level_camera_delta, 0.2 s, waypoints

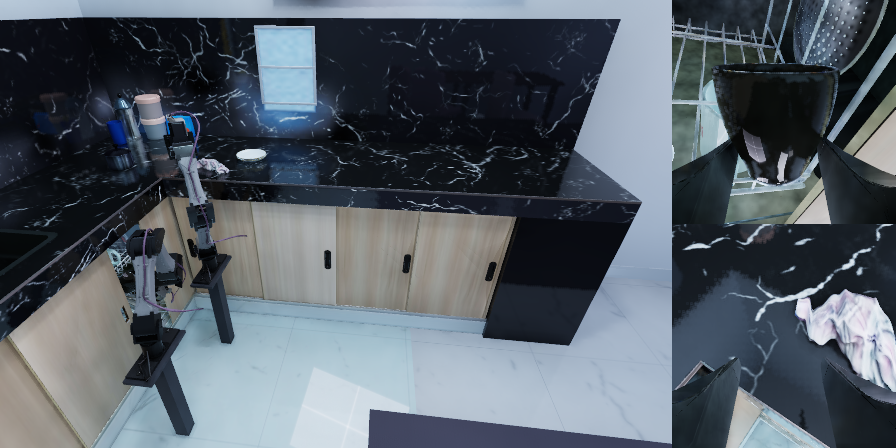R -658 533 1452, -42 20 88, 90 0 43, 60. L -851 958 1127, -99 10 -10, 12 28 -95, 59. Camera 649, 0 52 85, 100 0 0

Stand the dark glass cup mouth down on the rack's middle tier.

R499499500500498500499 L441522505505489497460
